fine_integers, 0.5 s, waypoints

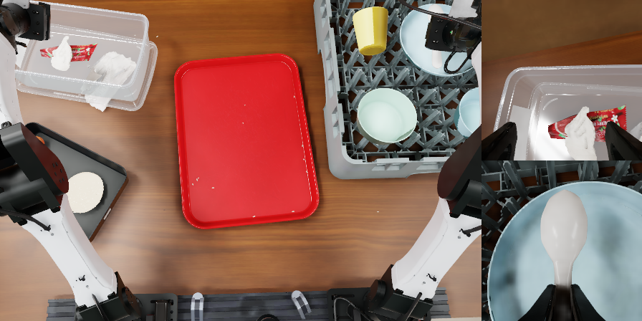R 543 -407 157, 58 -8 -81, -15 -99 -1, 12. L 591 439 184, 70 8 -71, -10 -97 -21, 61. Camera 43 32 891, 30 -2 -95, -3 -100 1
54346,-40721,15685,29468,-2222,9563,1223,59072,43876,18446,-27532,2665,-11182,6128

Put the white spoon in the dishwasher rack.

55195,-42746,17489,29139,-2144,9975,0,59143,43876,22214,-27048,2689,-11772,6210
